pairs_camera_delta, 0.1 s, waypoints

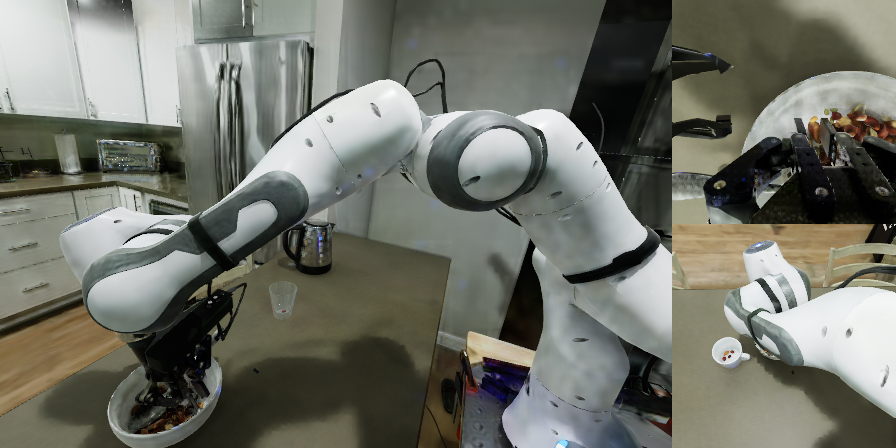R -245 305 492, 24 90 36, -33 42 -85, 21. Camera 497, 8 -95 -31

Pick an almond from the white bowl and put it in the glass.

position x=-2 y=+2 z=+0 rotation rx=+0.0 ry=+0.2 rz=-0.1 grip=-1
